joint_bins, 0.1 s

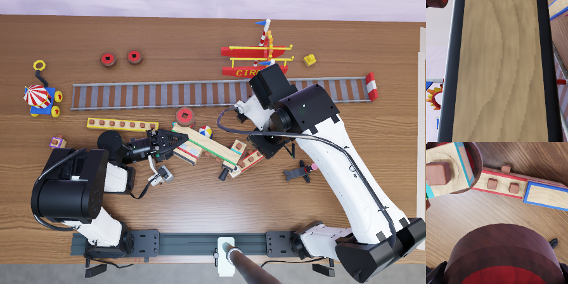R joints 27 88 89 -85 0 -18, 245 -120 235, 9 5 -99, 72 -70 3, 51. L joints -3 106 16 85 73 94, 268 78 152, 25 -97 -1, -1 1 -100, 31. Camera 40 21 912, 28 -2 -96, 0 -100 2

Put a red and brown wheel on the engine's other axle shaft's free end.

132 134 136 123 128 130 25 128 128 128 128 128 128 0
